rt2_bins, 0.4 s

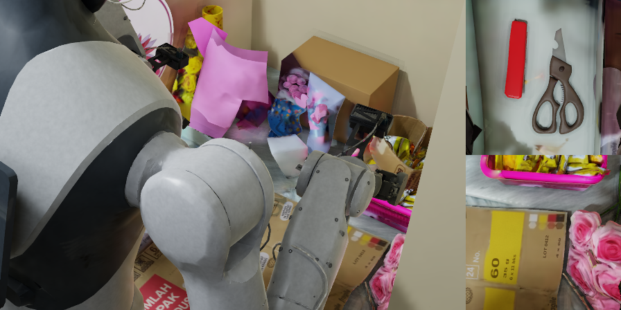R 459 -242 260, 81 12 -58, 14 -99 -1, 120. L 443 246 186, 56 10 -82, 1 -99 -12, 100. Camera -407 -591 1096, 60 46 -66, 61 -79 0

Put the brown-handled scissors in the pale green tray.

1 128 128 128 128 128 128 2 128 128 128 128 128 128 43
